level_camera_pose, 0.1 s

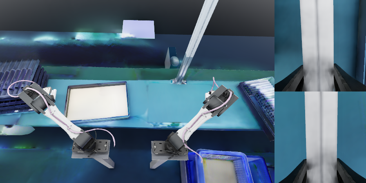R 547 1039 506, 7 93 36, 98 1 -20, 35. L -618 1041 521, -3 94 35, 99 -1 13, 35. Camera 1141, 1 86 51, 100 -2 0
R637760376507593536598501480035 L346760380497594535599499513035

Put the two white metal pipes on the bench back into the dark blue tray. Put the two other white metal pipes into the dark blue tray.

R626760377506593535598501481021 L356761381497594535599498512021
